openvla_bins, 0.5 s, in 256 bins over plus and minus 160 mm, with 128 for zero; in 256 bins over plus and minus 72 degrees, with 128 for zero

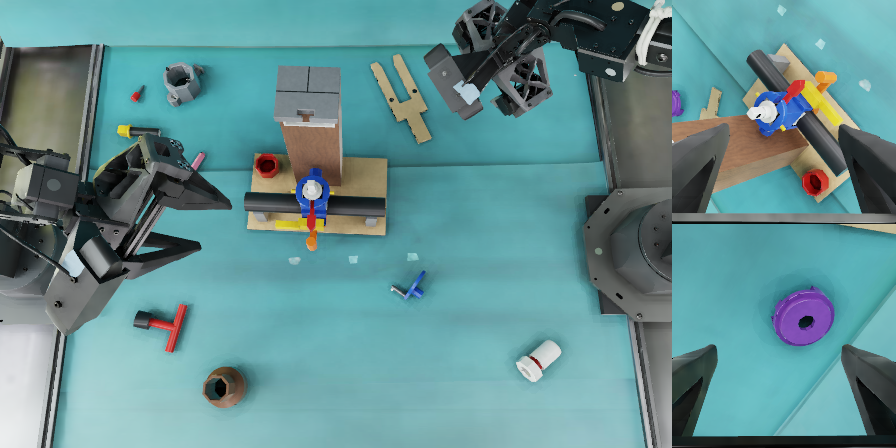R 213 -213 737, -7 4 100, -54 -84 -1, 67. L -136 3 529, 69 20 69, -60 68 41, 59. Camera 784, -2 -26 -96

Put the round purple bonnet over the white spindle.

129 100 181 113 138 108 255 93 115 97 78 154 92 227
